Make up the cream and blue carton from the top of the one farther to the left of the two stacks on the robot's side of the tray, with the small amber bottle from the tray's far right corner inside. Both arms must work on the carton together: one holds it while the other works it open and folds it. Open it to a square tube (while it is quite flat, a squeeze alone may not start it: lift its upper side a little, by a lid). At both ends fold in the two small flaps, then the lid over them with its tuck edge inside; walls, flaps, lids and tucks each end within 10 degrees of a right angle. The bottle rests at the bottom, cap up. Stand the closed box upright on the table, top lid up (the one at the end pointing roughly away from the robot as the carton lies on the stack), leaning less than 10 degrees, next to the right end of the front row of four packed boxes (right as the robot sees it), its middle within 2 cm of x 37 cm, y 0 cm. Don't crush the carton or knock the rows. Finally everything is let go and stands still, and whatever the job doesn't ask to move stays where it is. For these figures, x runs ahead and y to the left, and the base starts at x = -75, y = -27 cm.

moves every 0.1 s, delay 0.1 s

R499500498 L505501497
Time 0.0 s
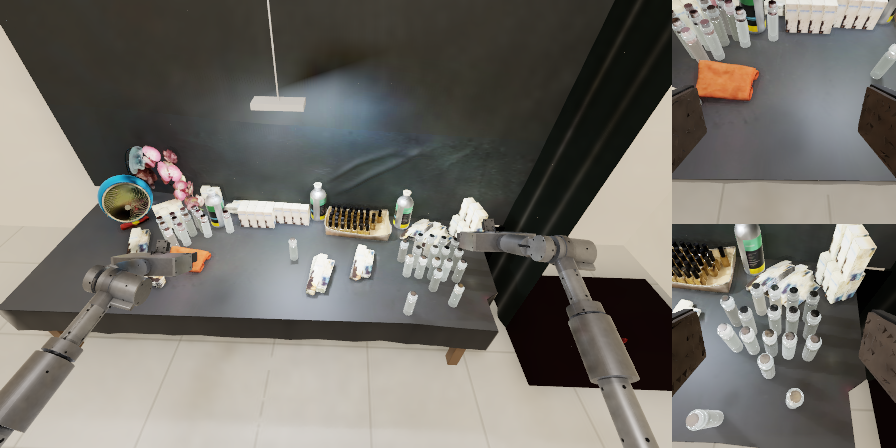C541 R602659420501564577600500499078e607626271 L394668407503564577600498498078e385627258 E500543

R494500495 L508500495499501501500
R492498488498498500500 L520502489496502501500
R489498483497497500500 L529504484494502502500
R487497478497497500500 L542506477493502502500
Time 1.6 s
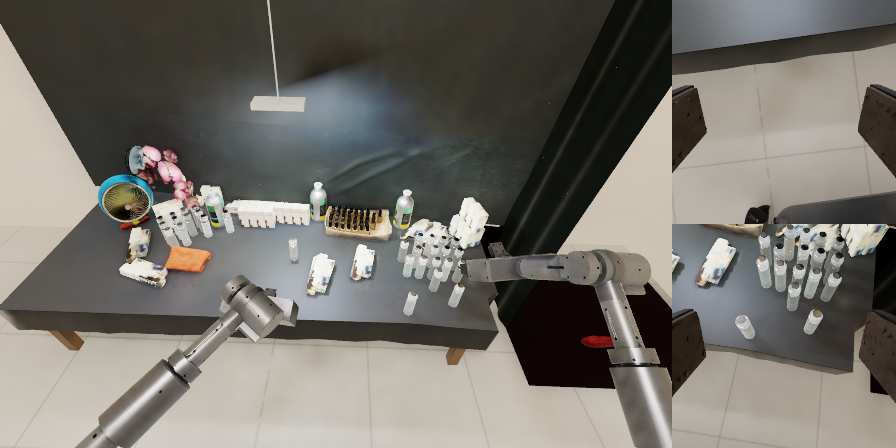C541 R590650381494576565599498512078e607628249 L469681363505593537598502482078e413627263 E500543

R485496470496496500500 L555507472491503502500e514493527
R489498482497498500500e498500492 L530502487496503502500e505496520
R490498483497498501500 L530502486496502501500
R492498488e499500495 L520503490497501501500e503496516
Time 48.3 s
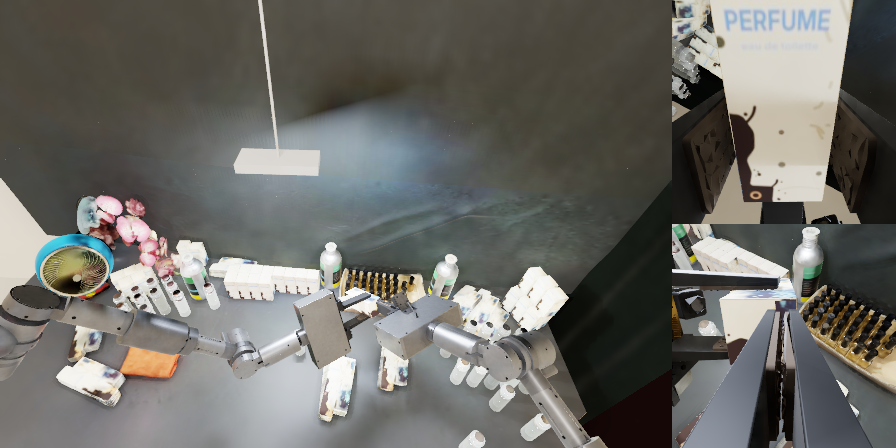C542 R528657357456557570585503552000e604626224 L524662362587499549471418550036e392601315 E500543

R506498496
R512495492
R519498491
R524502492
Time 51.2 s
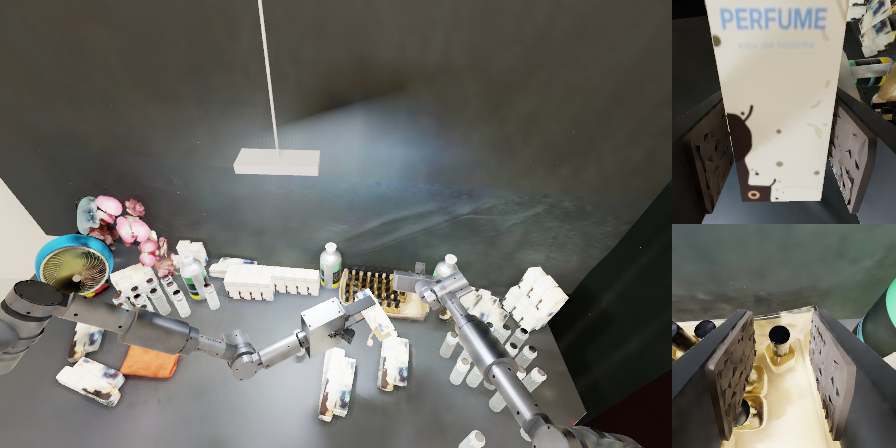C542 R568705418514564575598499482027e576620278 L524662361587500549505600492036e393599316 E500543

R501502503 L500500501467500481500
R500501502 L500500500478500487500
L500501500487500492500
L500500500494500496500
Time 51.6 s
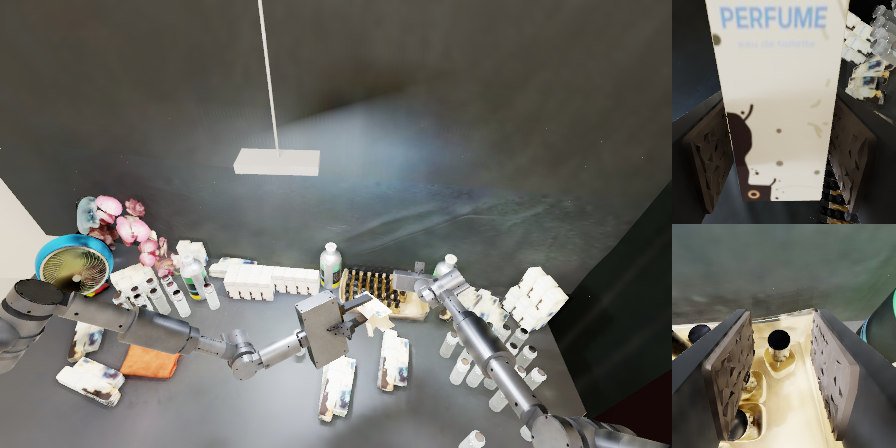C542 R568705419514564575598499482027e576620280 L524662361587500549523588459036e393599317 E500543

hold
hold
hold
R501504504
R501506509
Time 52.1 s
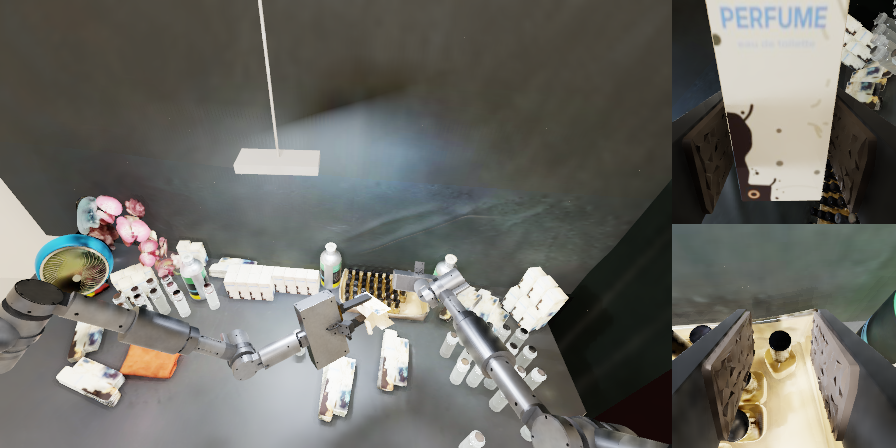C542 R568706420514564575598499482027e576619282 L524662361587499549525586457036e393599316 E500543

R501510511
R501514511500501500500
R501513507
R501509505
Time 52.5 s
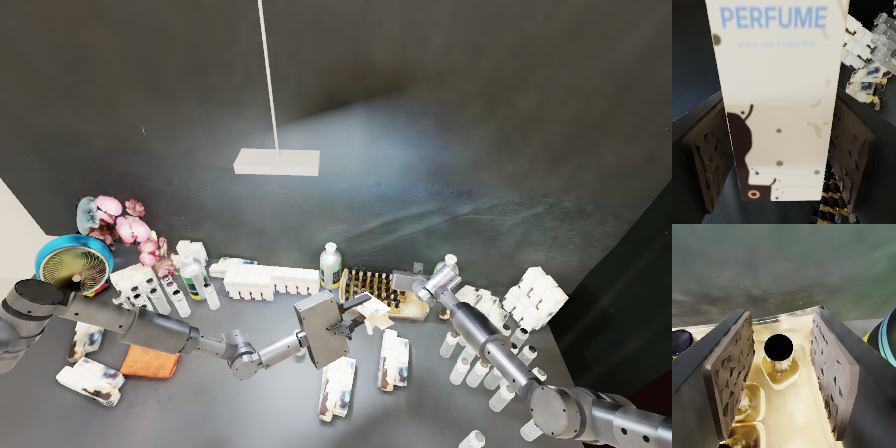C542 R569711423515565575598500480027e578616289 L524662361587499549525586457036e393599316 E500543

R500506502500499500496
R500503501
R500501500500500500490
R500500500500500500490
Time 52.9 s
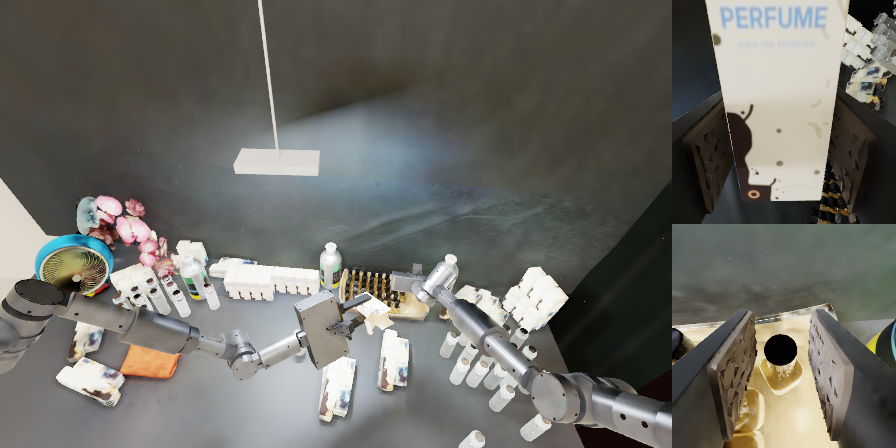C541 R569713424514564575598500481020e579615292 L524662361587499549525587457036e393599316 E500543

R500500500500500500490
R500501500500500500493
R500501500500500500495
hold
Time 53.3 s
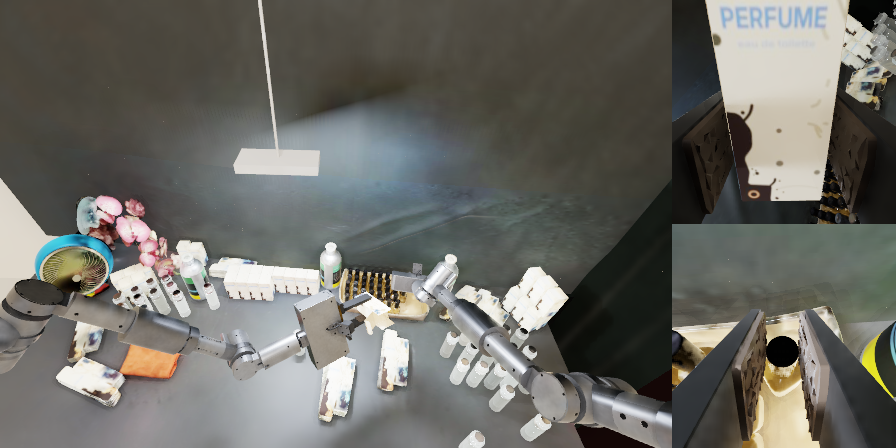C541 R569712424514564575598500481015e579615292 L524662361587499549525587457036e393599316 E500543

hold
R500501500500500500506
hold
hold
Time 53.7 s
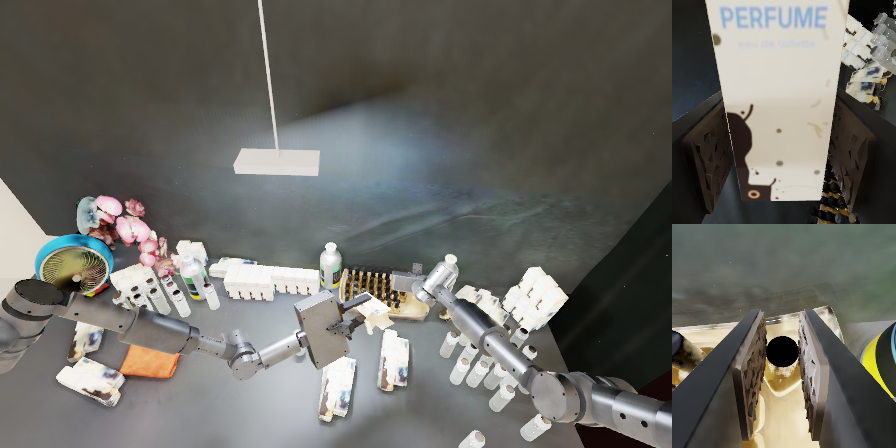C542 R569712424514564575598500481015e579615291 L524662361587499549525587457036e393599316 E500543

hold
R500490500
R500480500
R498468497
R497459495
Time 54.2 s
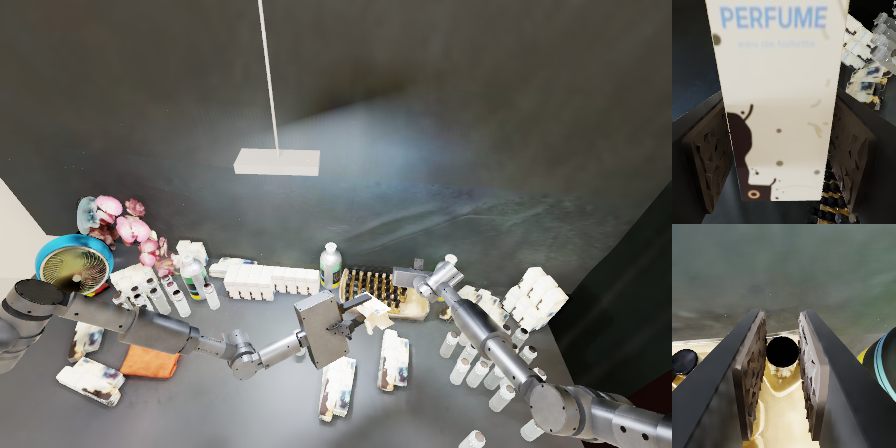C542 R569704424515564575598498482015e577617286 L524662361587499549525587457036e393599316 E500543

R496466492503500502500
R497476490505499503500
R497471475510497504500
R495458462515496505500e511520431
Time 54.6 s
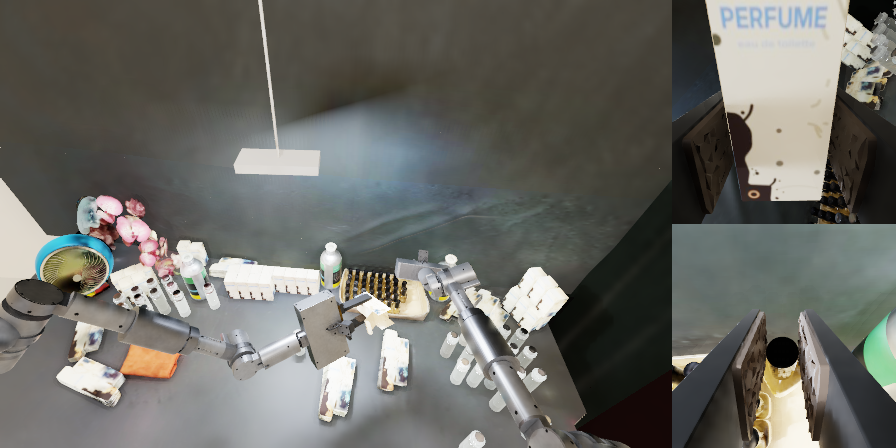C542 R568688420511557581599503484015e575622268 L524662361587499549525587457036e393599316 E500543

R494464442516495506500e518517416
R494469433517494505500
R495477427518495506500
R493481425518495506500
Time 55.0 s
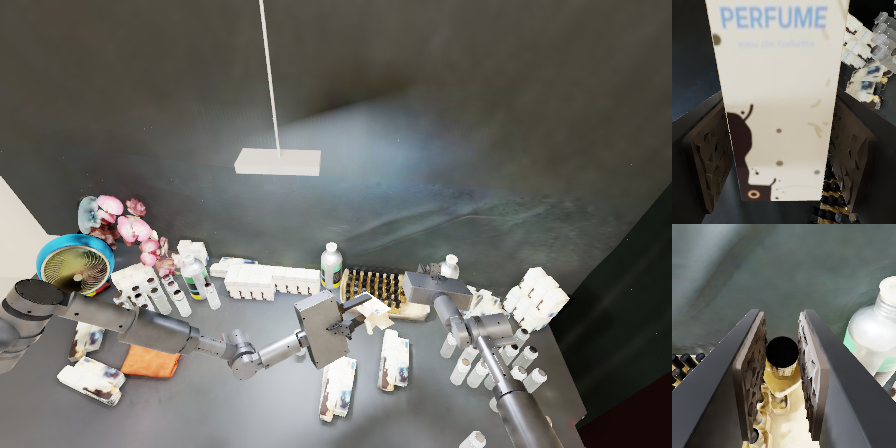C542 R565673394500534594599514495015e579625236 L524662361587499549525586457036e393599317 E500543

R492487424518495505500
R489489424518494505500
R487492426517494505500
R485493428517495505500
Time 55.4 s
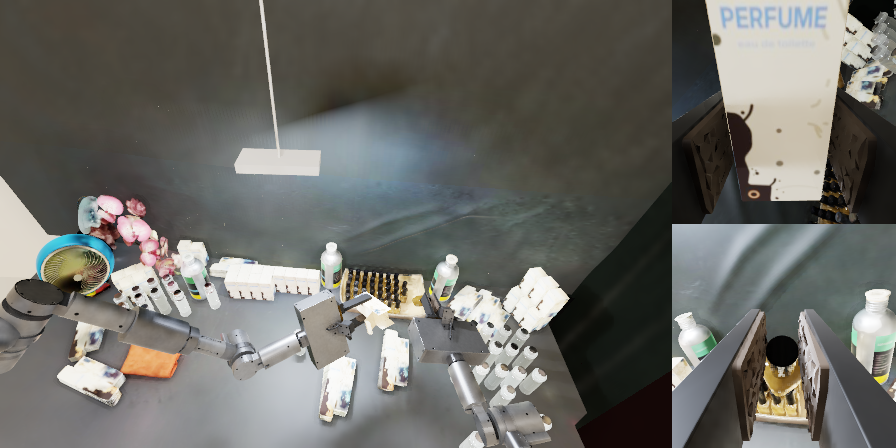C542 R559666363490506599597521509015e580618210 L524662361587499549525586457036e393599317 E500543

R483494435515495505500
R483494443514496505500e510492482
R484495452512496504500e514498490
R485497459511497503500
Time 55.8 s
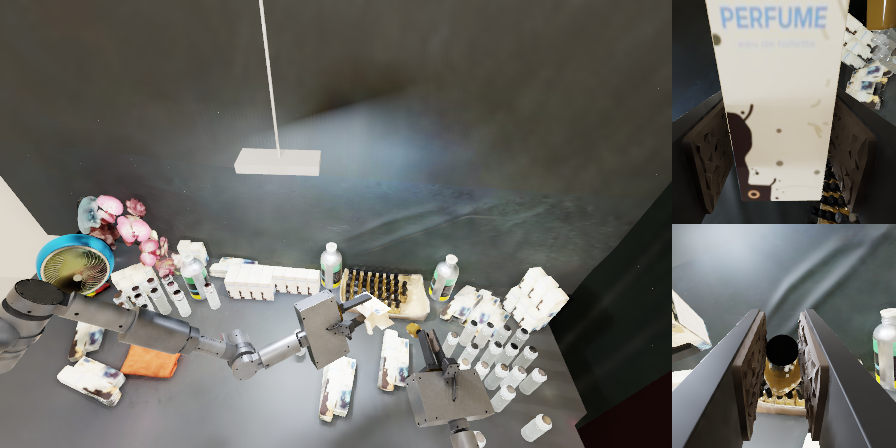C542 R551663339483485597595525520015e581613200 L524662361587499549525586457036e393599317 E500543

R485496467509497503500
R486497473507497503500e508503501
R488497479506498502500e510504502
R491499484505499501500
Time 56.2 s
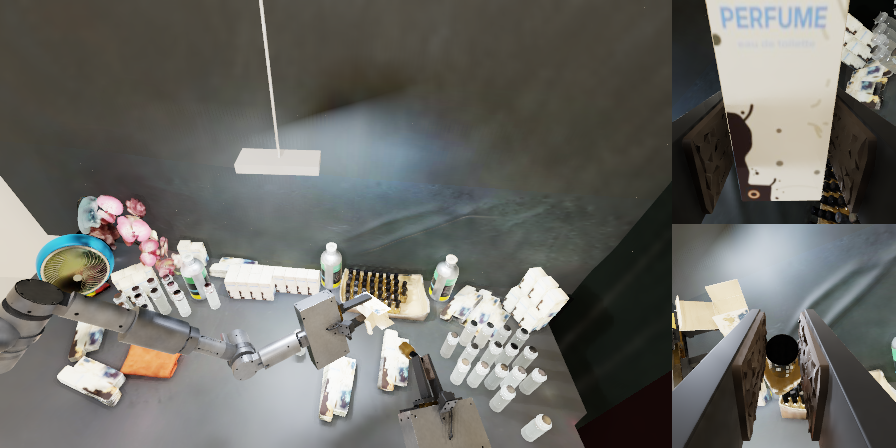C542 R546662327481473594593525526015e583613200 L524662361587499549525586457036e393599317 E500543

R493499489503499501500
R495499492502499501500
R497499496
R498500498e510504502
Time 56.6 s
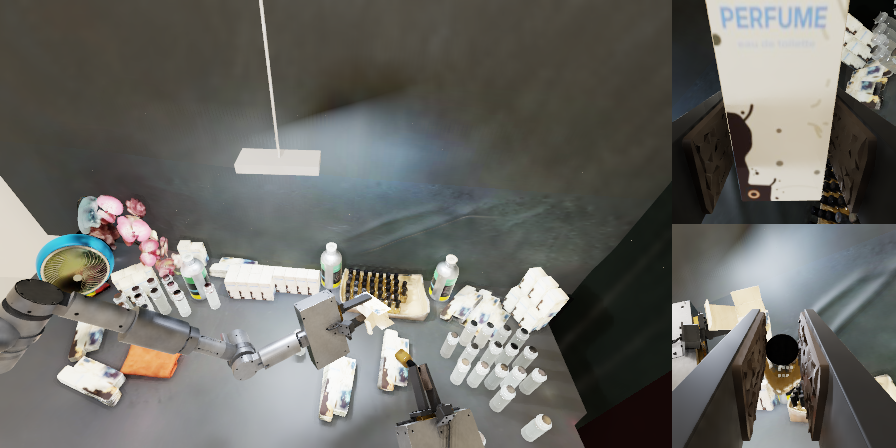C542 R544661323480470593593525528015e585614200 L524662361587499549525586457036e393599317 E500543

Re510504502
hold
hold
hold
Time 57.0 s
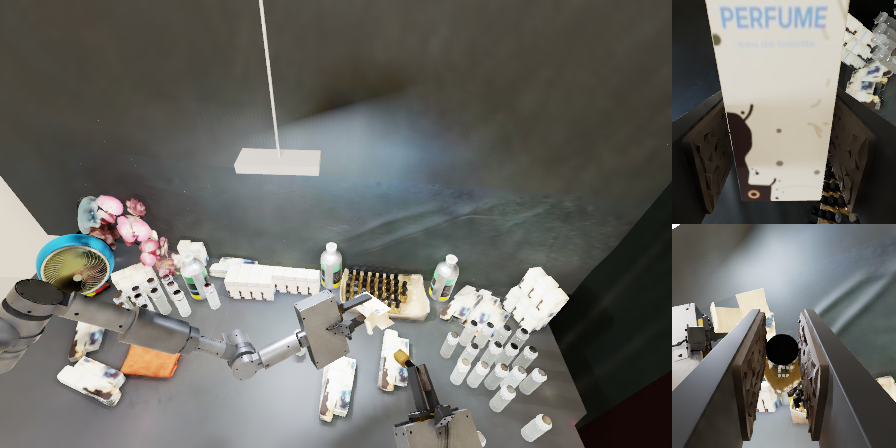C542 R543660323480469593593525528015e586614200 L524662361587499549525587457036e393599317 E500543

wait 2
R497493504
R494485508
R492477510501499500500
R490473512e506498494
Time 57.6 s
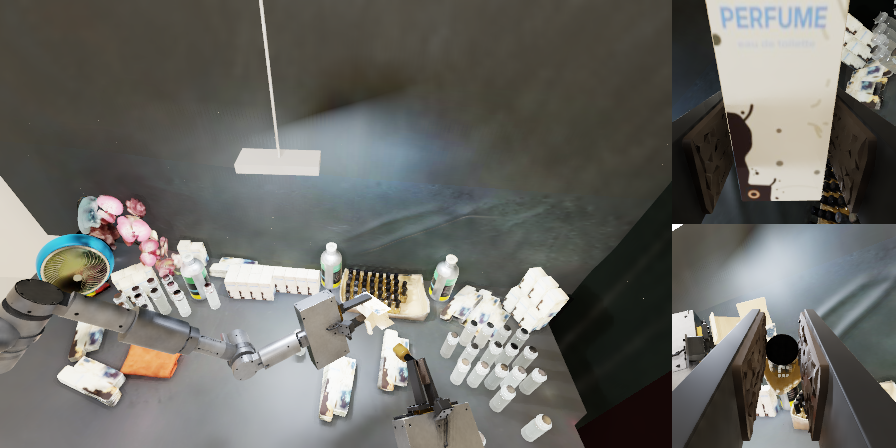C542 R541655326480469593593525529015e587614199 L524662361587499549525587457036e393599317 E500543

R490473512e507499495
R491475512
R493481509
R496486506
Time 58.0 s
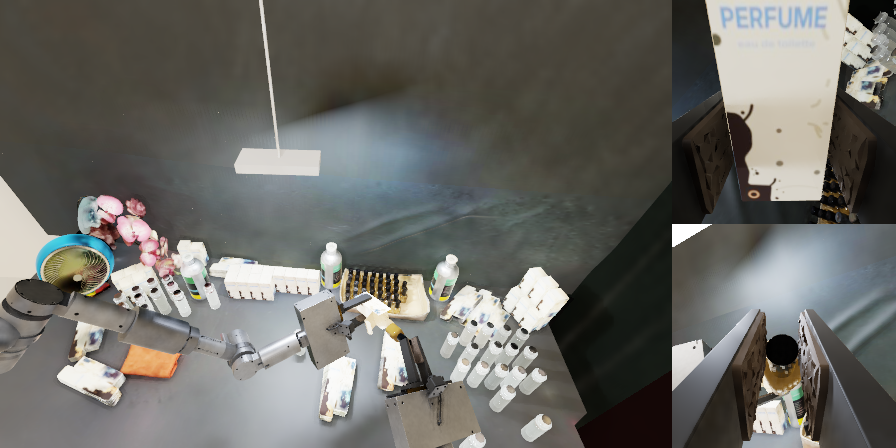C542 R538644331479468592592525529015e588613197 L524662361587499549525587457036e393599317 E500543

R497493503
R498497501e508504502
R498501504e509506506
R497504506
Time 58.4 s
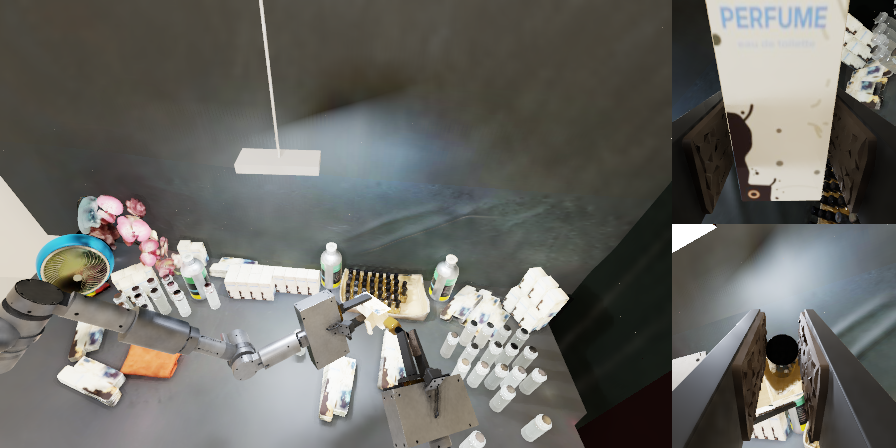C542 R536642332479468592592525529015e588613198 L524662361587499549525587457036e393599317 E500543

R495506509
R495507511
R494507512
R493509513
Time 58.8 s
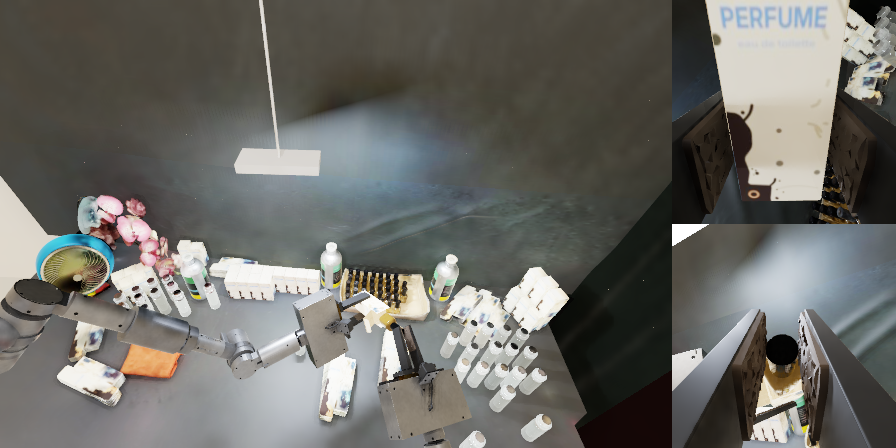C542 R534645336479468592592525530015e588616202 L524662362587500550525587457036e393599317 E500543

R492510515e502512520 L502500498
R491510517e503513523
R493508514
R494507510 L501500498
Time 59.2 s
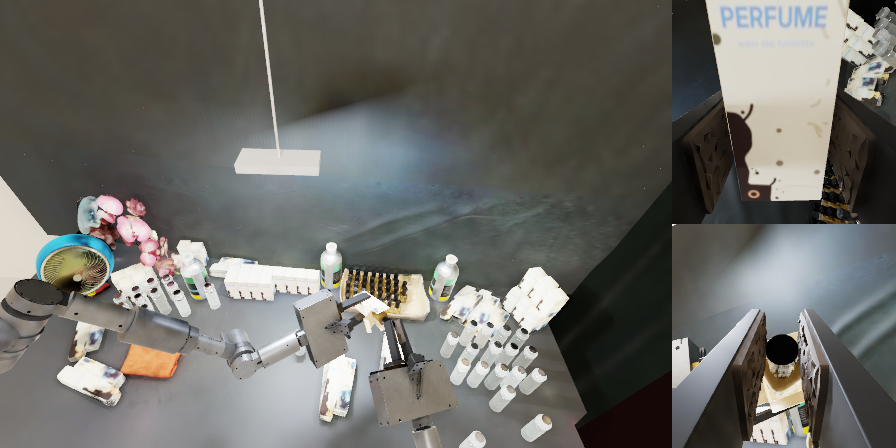C542 R531649342479469593592525530015e588620209 L525662361587499549525586457036e393599317 E500543

R496504507 L499501502
R497503505
R499502502501499500514
R500500500501499500509e505503503
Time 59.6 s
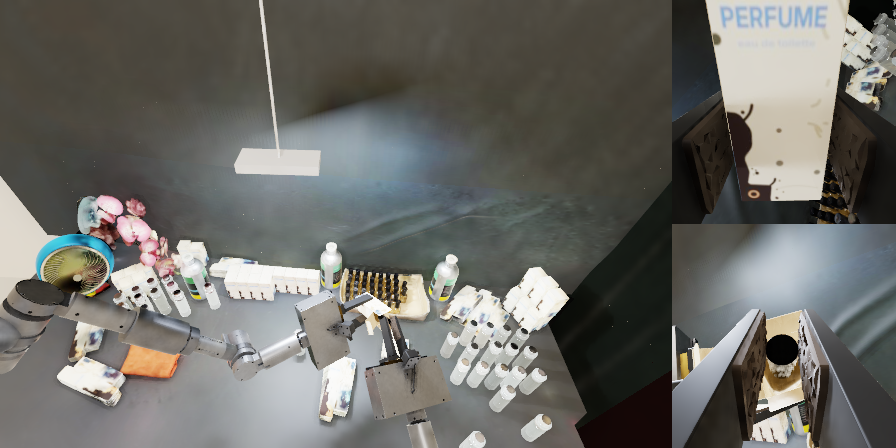C542 R530651344479468592592525530019e587621212 L525662361587499549525586456036e394599316 E500543

R500500500
hold
hold
hold
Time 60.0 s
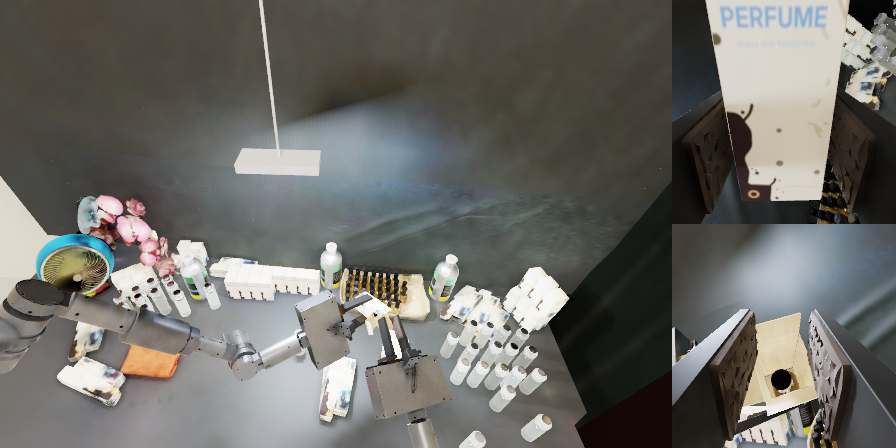C542 R530651345479468592592525530024e588621213 L525662361587499549525586456036e394599316 E500543

hold
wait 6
R500500499496499497500
R501499497492498494500
R504500493487495489492
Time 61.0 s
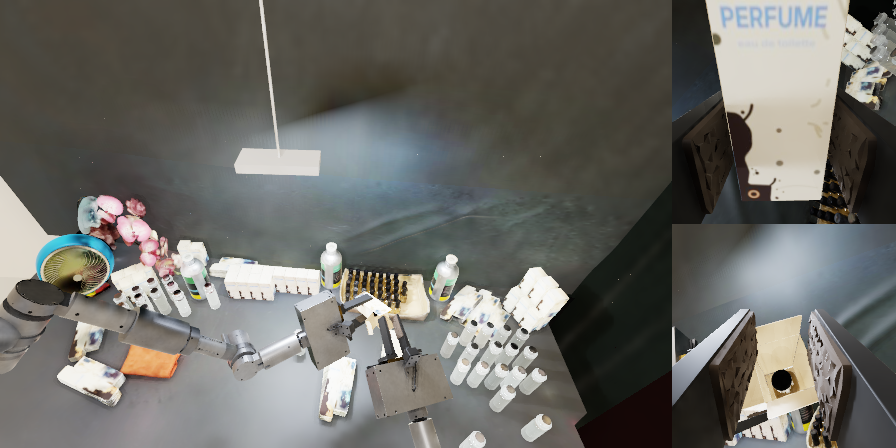C542 R531650345476474594593523530024e591619208 L525662361587499549525586456036e394599316 E500543

R505502491483493485492
R507505490481493483491
R506506490481493483493
R506508491481493484494
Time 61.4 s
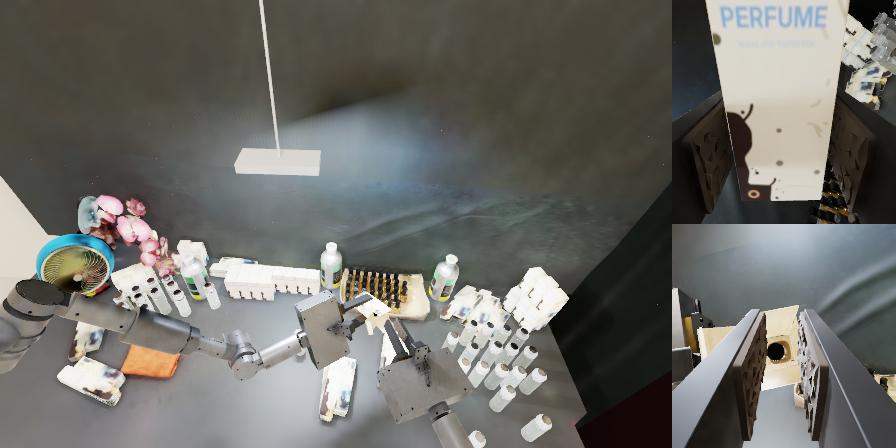C542 R532651342465502594593512534014e601614198 L525662361587499549525586456036e394599316 E500543

R505509492482493484500
R504508494484494486500
R504507495486495488500
R502505497489496490500
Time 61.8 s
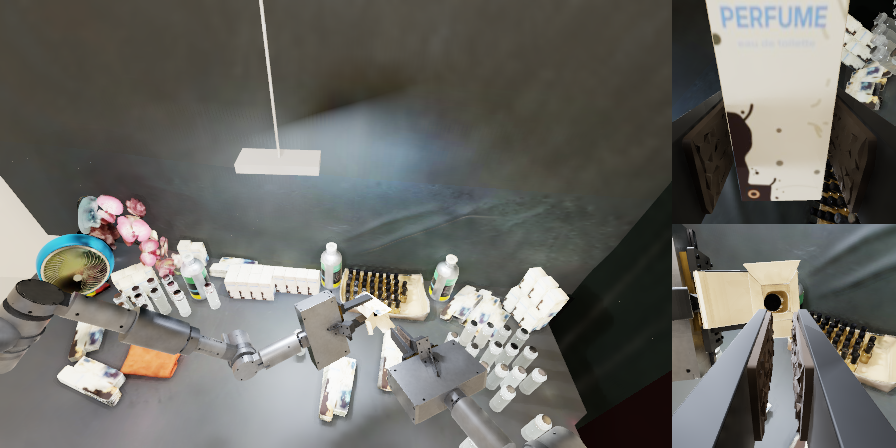C542 R534655338461537584591501542008e613614198 L525662361587499549525586456036e394599316 E500543

R502505498492496492500
R501503499494497495492
R501502500496498497492
Re497502502
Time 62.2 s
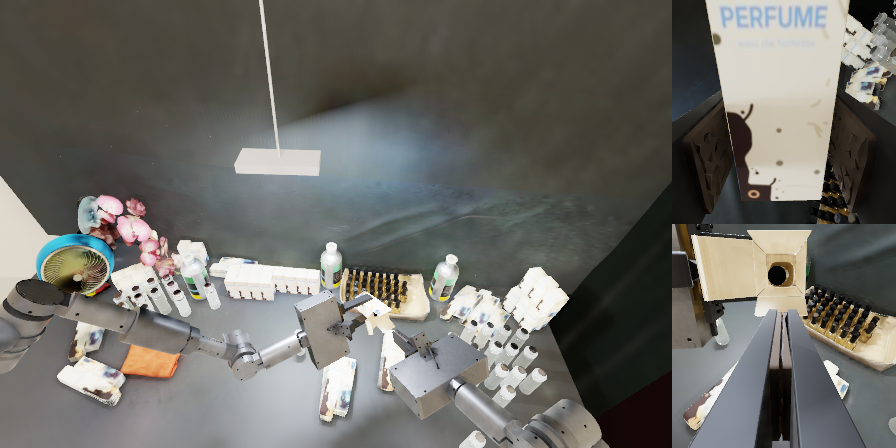C542 R534657338461548578589498546000e616616202 L525662361587499549525586456036e394599316 E500543

R500501500499500499500e496501499
hold
hold
hold
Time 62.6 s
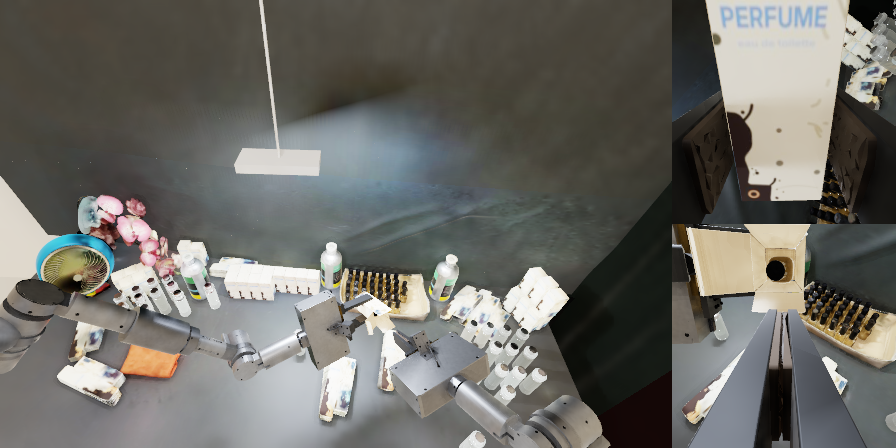C542 R535657338461549578589497546000e616616203 L525662361587499549525586456036e394599316 E500543

hold
R499509502
R497518505500499499500
R495516508
R494508511
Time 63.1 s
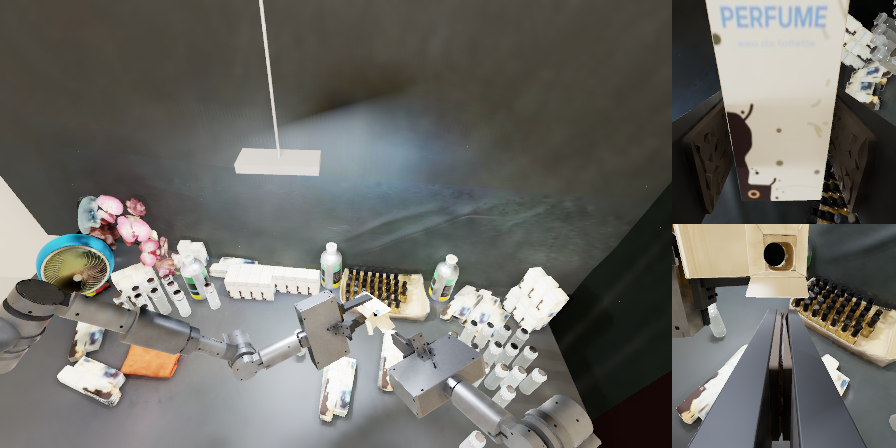C542 R534662339461550577588496547000e615618206 L525662361587499549525586456036e394599316 E500543

R492495513
R491484514
R492485514
R494491512
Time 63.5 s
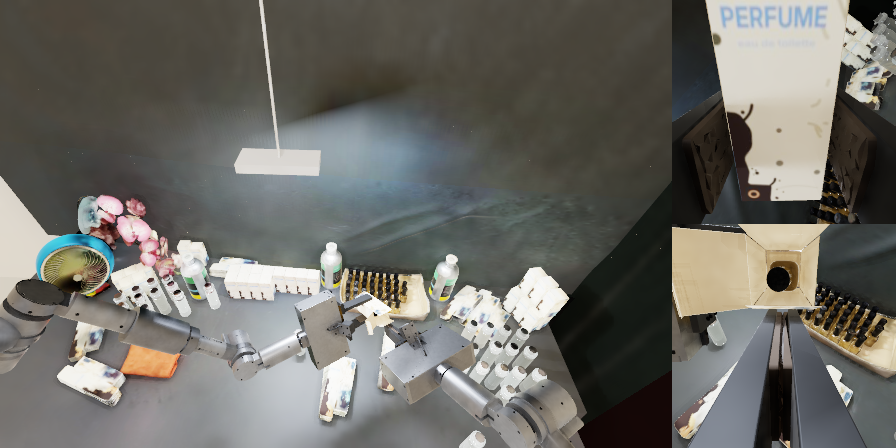C542 R530658345461549578588496547000e612621210 L525662361587499549525586456036e394599316 E500543

R495496509
R496498507
R500495499
R504491491
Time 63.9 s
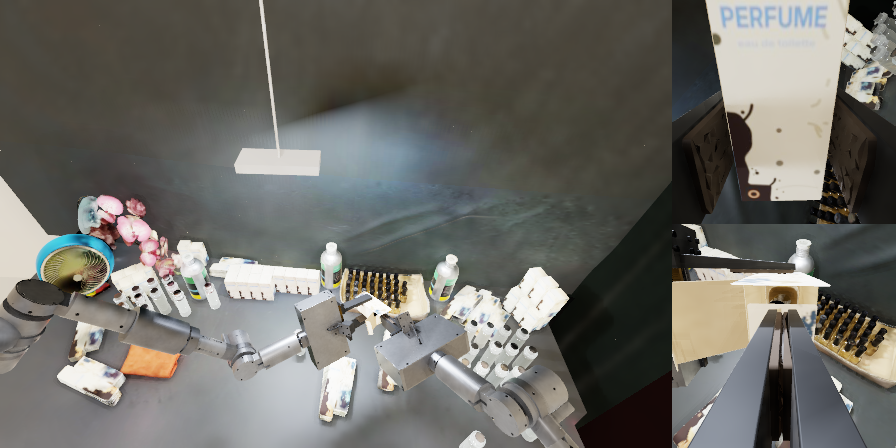C542 R529656347461549578588496547000e611622212 L525662361587499549525586456036e394599316 E500543

R507487488
R507485487
R502481496
R496478504
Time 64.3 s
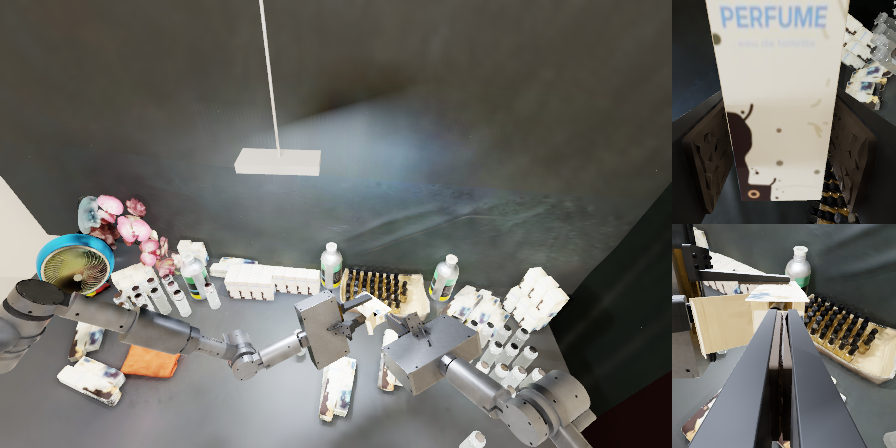C542 R531650343461550578588496547000e612620210 L525662361587499549525586456036e394599316 E500543

R493480510
R492485513
R492497514
R493507514
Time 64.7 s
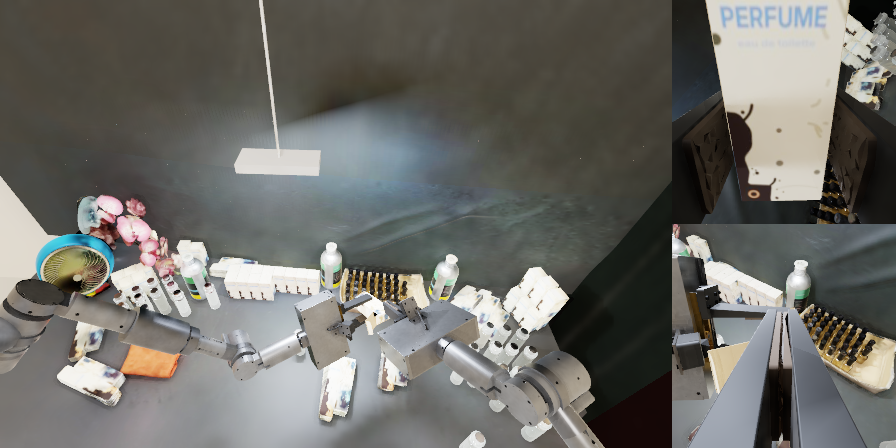C542 R528643348461549578588497547000e608623214 L525662361587499549525586456036e394599316 E500543

R497513506
R501515499
R502516498
R501515499
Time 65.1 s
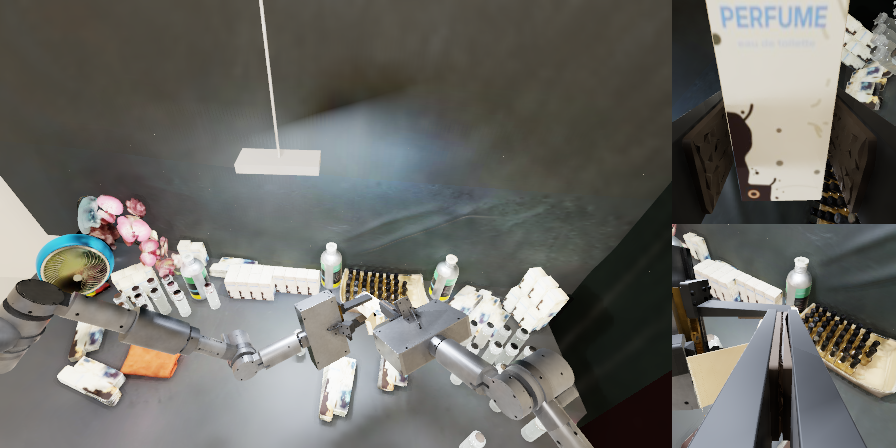C542 R528649350461550578588496547000e608623215 L525662361587499549525586456036e394599316 E500543

R500511501
R499509502
R502502494
R505496487
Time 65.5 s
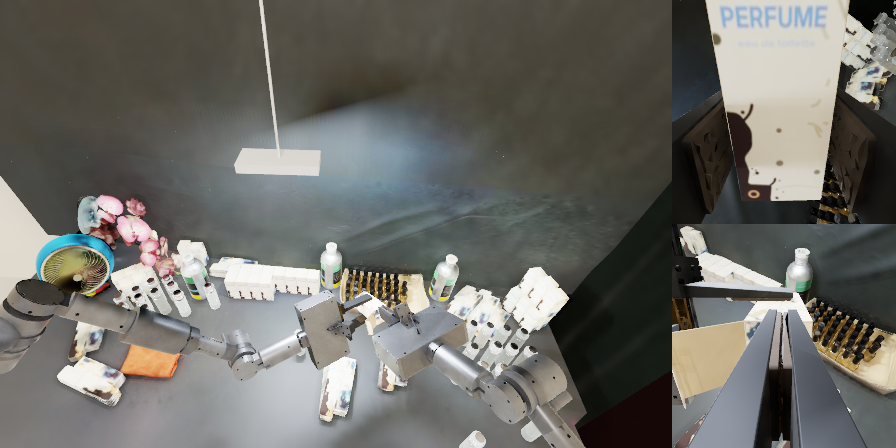C542 R528652349461550578588496547000e608623214 L525662361587499549525586456036e394599316 E500543

R501495480
R496496475
R487499476
R480501479
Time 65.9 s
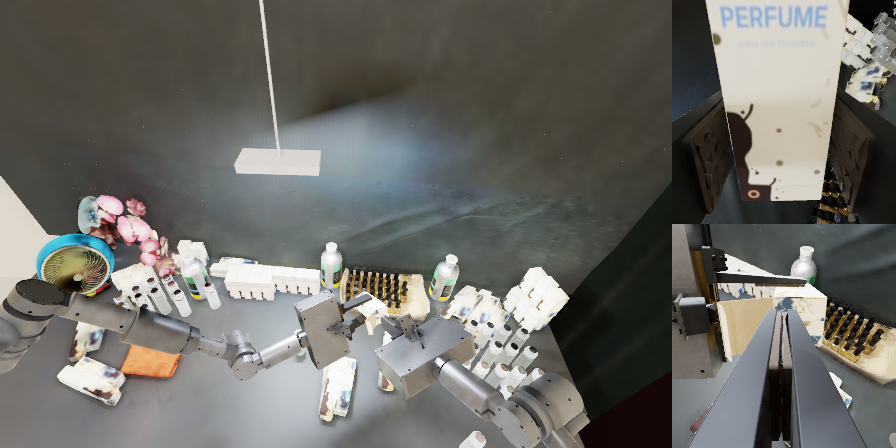C542 R526650340461550578588496547000e607619206 L525662361587499549525586456036e394599316 E500543

R477502485
R476504490
R482506500
R489508508
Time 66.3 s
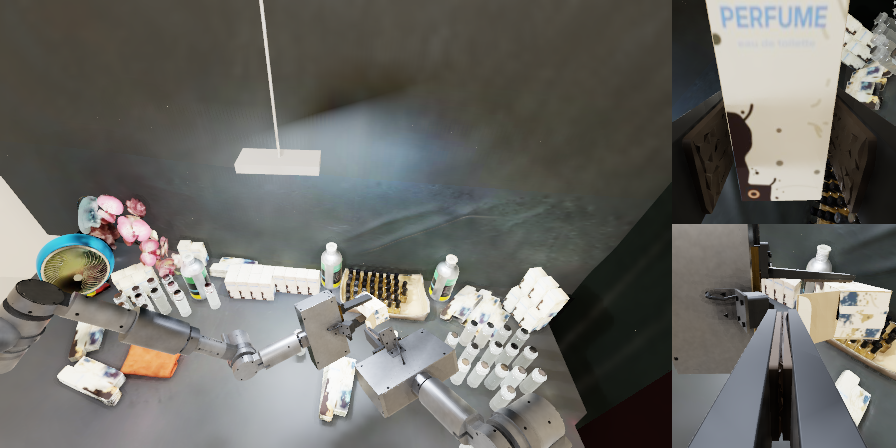C542 R517652336461550577588497547000e599617202 L525662361587499549525586456036e394599316 E500543

R494508513
R496507514
R506501508
R515496501
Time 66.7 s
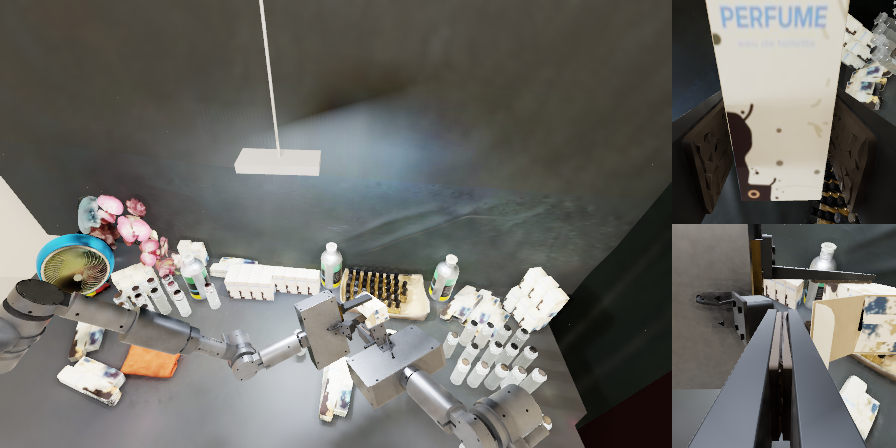C542 R516654341461550578588496547000e598619206 L525662361587499549525586456036e394599316 E500543

R518496500
R518497502
R516498504
R515499506
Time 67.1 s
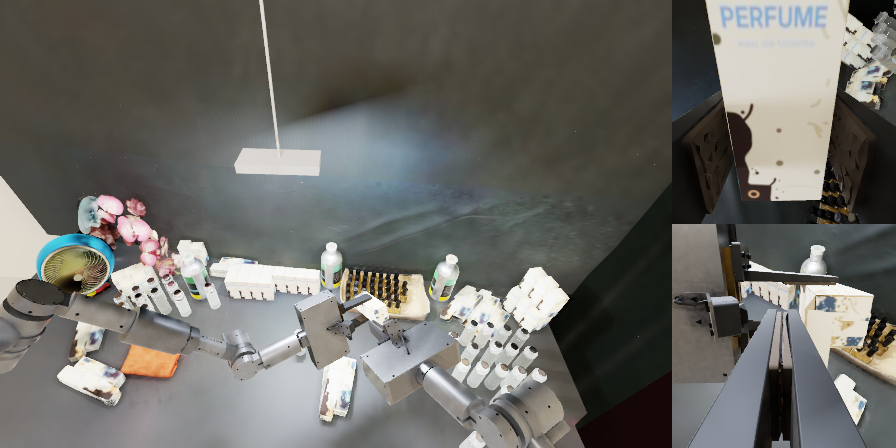C542 R523652341461549578588497547000e603620207 L524662361587499549525586456036e394599316 E500543

R512501508
R510502509
R506503509
R504504509
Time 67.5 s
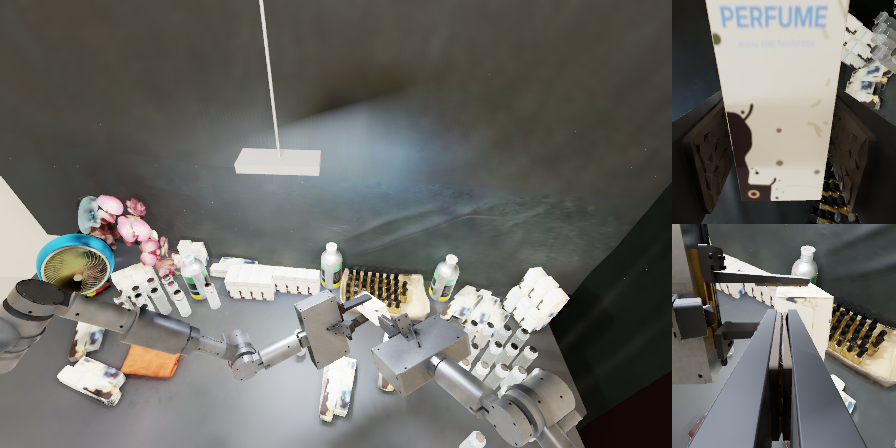C542 R527652344461549578588496547000e608621210 L524662361587499549525586456036e394599316 E500543

R503504509
R502504508
R503503507
R505502507
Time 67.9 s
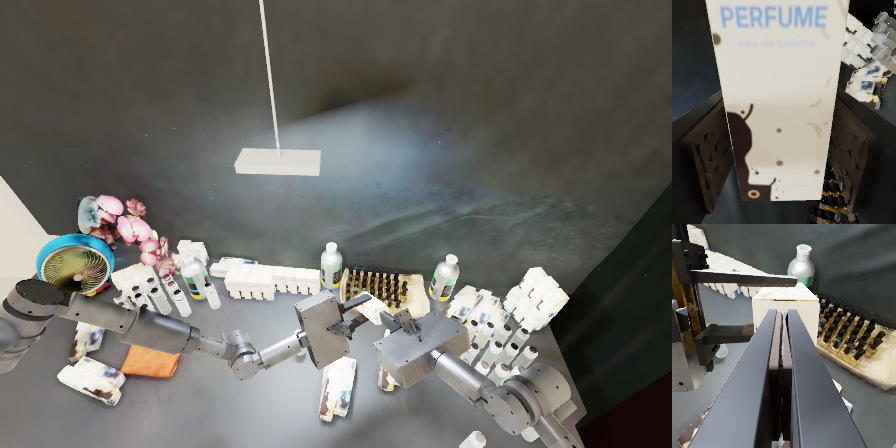C542 R529654348461549578588496547000e610622214 L524662361587499549525586456036e394599316 E500543

R505502508
R505503508
R502503505
R500502503
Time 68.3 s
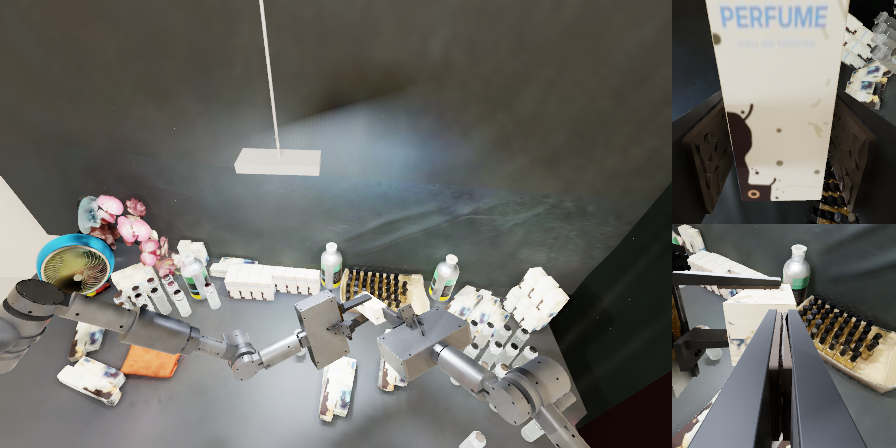C542 R530655350461549578588496547000e611623216 L524662361587499549525586456036e394599316 E500543

hold
hold
R505498497
R509495493500501501500
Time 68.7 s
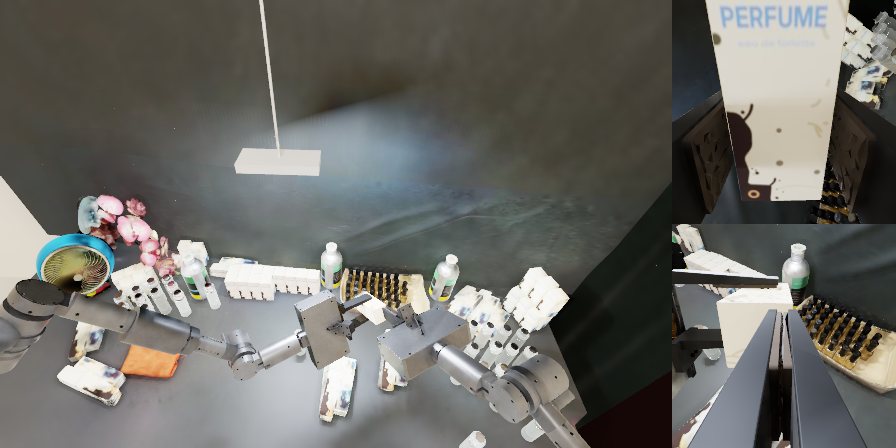C542 R531655351461549578588496547000e612623216 L524662361587499549525586456036e394599316 E500543

R512498499 L500500500500500500508
R515501507
R506505514
R495510516
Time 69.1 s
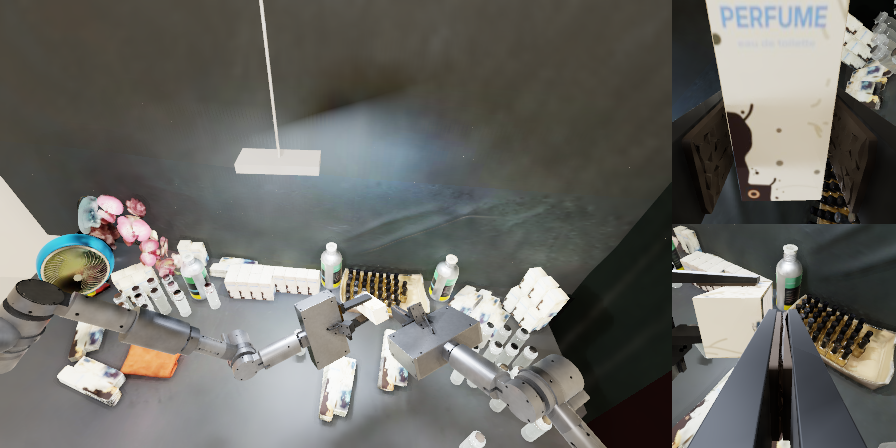C542 R536655353462549578589496546000e615623217 L525662361587499549525586456036e394599316 E500543

R488507508
R487502499
R487501494
R487501493
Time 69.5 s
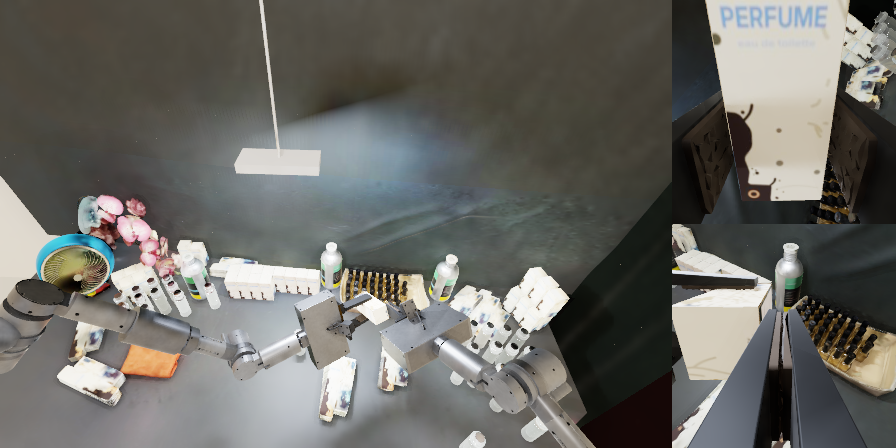C542 R532657354462549578589496546000e611624219 L524663361587500549525587457037e393599316 E500543

R486501493
R485501492
R486500493
R489500494
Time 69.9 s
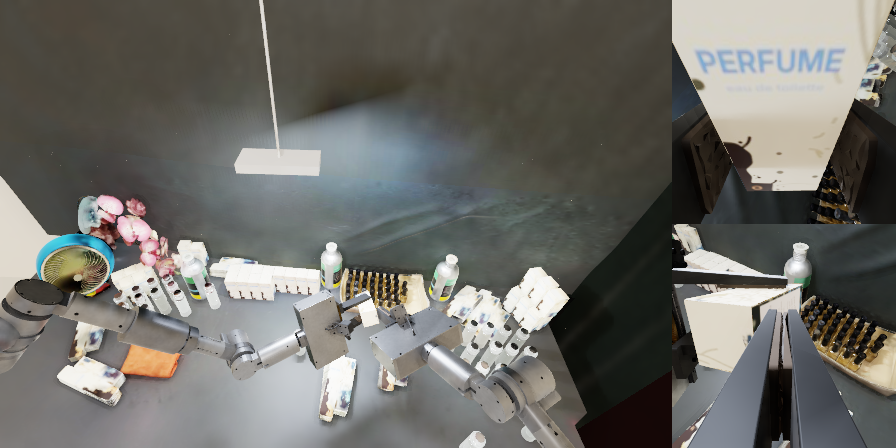C542 R527657352462549578589496545000e606624216 L524663362587500550525587457037e393599317 E500543

R493501496
R496501498
R511499501
R523497503
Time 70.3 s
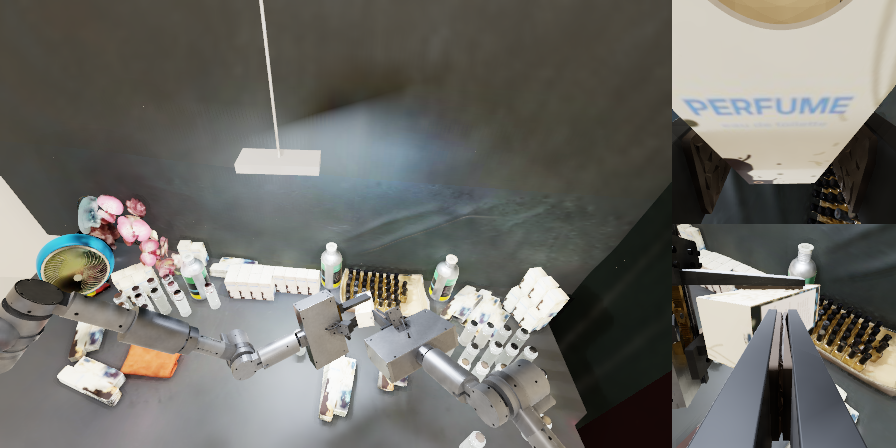C542 R525656351461549578589497546000e607623215 L524663362587500549525587457037e393599317 E500543

R533497498 L500501499500500500505
R538498492
R533500486
R527500483
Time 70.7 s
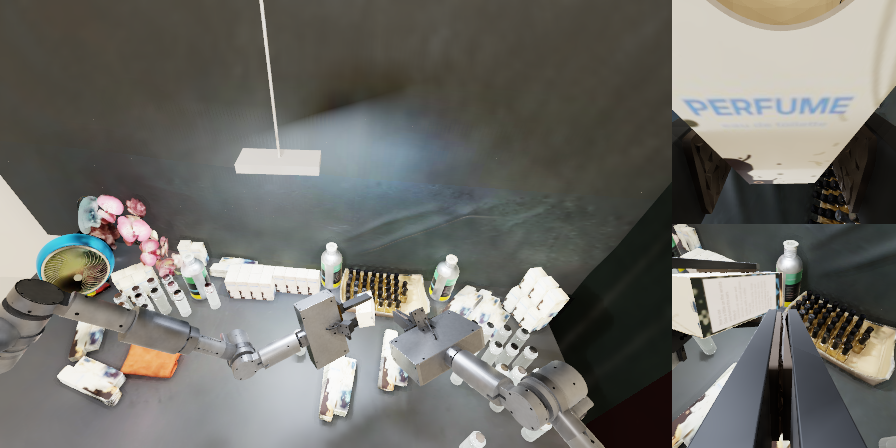C542 R540655348461549578589497546000e618621213 L524662361587500549525587457036e393599317 E500543

R514501489
R504502497
hold
hold
